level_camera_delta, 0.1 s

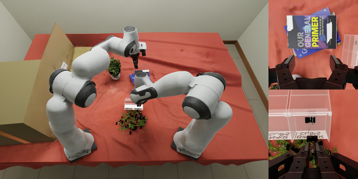R 45 1080 458, -1 97 -22, 100 0 -6, 8. L 22 879 713, 14 99 1, 5 0 -100, 60. Camera 1181, 1 88 48, 100 -1 0

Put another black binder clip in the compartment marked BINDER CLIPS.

R495524516498497500492 L500500500500500500499
